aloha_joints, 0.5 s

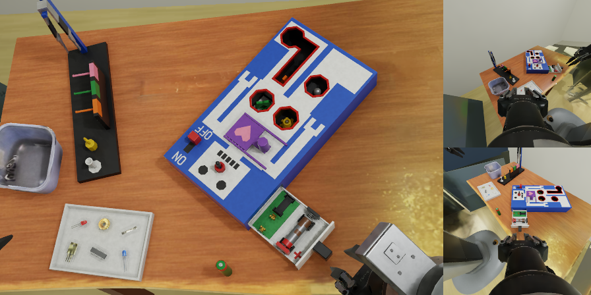R joints 4 13 -88 125 60 -25 6, 309 -184 61, 32 41 -85, 79 -62 0, 25. L joints 126 -51 -60 -138 -26 36 25, 309 235 162, 62 -40 -68, -58 -82 -4, 26. Camera 152 -199 850, 36 21 -91, 8 -98 -19
[2.193, -0.883, -1.042, -2.409, -0.459, 0.625, 0.430, 0.26, 0.064, 0.219, -1.536, 2.179, 1.049, -0.438, 0.097, 0.25]

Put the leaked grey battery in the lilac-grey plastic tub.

[2.191, -0.902, -1.044, -2.401, -1.364, 0.726, -0.142, 0.25, 0.112, -0.103, -1.527, 2.290, 0.882, -0.376, -0.135, 0.26]
